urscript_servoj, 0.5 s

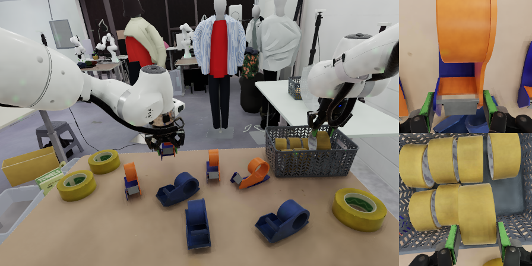R joints 1 5 -6 -115 1 135 0, 634 -467 177, 26 -2 -97, -7 -100 0, 45. L joints -41 17 15 -105 10 134 -44, 620 110 136, 29 6 -95, 16 -99 -1, 54. Camera -93 -56 569, 89 5 -45, 2 -100 -7
servoj([0.0131, 0.0789, -0.1033, -2.0128, 0.0164, 2.3632, -0.0015]) # right
rq_move(115) # right
servoj([-0.7221, 0.3009, 0.2551, -1.8274, 0.1663, 2.3468, -0.7616]) # left
rq_move(84) # left

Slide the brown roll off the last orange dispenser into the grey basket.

servoj([0.0122, 0.1591, -0.1049, -2.0894, 0.0312, 2.5298, -0.0180]) # right
rq_move(72) # right
servoj([-0.7125, 0.4440, 0.2781, -1.8909, 0.1756, 2.5462, -0.8955]) # left
rq_move(212) # left
